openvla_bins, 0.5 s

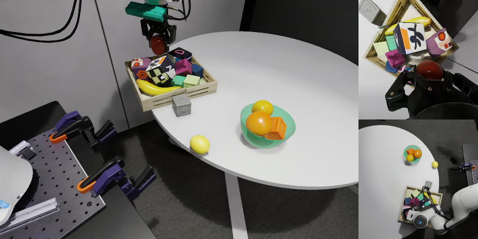R -81 -287 810, -3 69 72, -88 -36 30, 72. Camera 498, 1 -70 -71

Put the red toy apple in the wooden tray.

128 132 132 128 128 128 90
